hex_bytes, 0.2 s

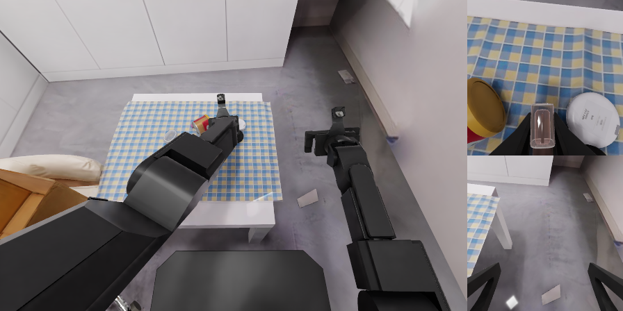R 285 527 387, 7 54 84, 99 -14 0, 99. L -38 626 493, -8 77 64, 99 0 13, 24. Base. Camera 647, 0 87 50, 100 0 0

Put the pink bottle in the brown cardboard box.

80080080080080080000080A7F47F97FD8157FED52800800800
